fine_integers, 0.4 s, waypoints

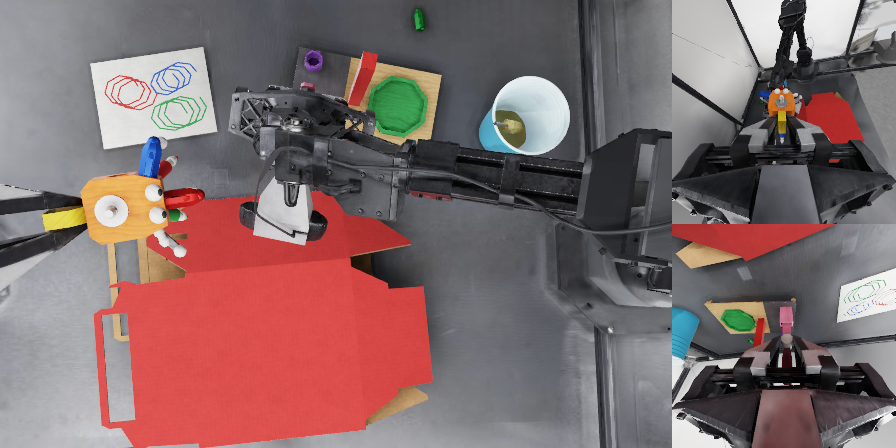R 182 -26 107, 41 -7 -91, 18 98 0, 18. L 36 155 378, 22 -87 -44, -96 -13 -24, 12. Camera 1 -9 867, 6 -7 -100, -2 -100 7
18202,-2621,10743,2524,27048,-493,1767,3639,15517,37777,16072,-16334,12373,1190

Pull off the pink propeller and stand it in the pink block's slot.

18402,-2898,9689,2641,27034,-791,0,3639,15517,37772,16074,-16357,12352,0
